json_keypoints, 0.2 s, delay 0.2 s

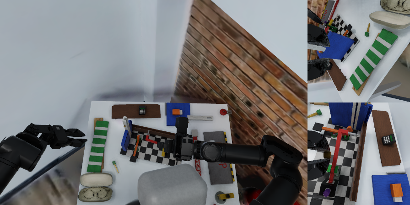R 348 -9 133, 27 34 -90, 1 -94 -35, 16. L 351 350 225, 20 -56 -80, 85 51 -15, 24. Camera 75 47 1248, 41 -1 -91, 1 -100 2
{"right": {"points": [315.6, -50.1, 241.3, 347.6, 7.5, 139.5, 348.0, -25.8, 127.0]}, "left": {"points": [327.1, 417.4, 321.5, 369.8, 360.8, 222.3, 332.8, 338.6, 228.6]}}

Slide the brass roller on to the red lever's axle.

{"right": {"points": [359.5, -27.8, 239.8, 395.4, 24.1, 137.2, 393.9, 5.8, 129.4]}, "left": {"points": [327.1, 417.5, 321.4, 370.2, 361.1, 222.1, 332.2, 338.3, 228.6]}}
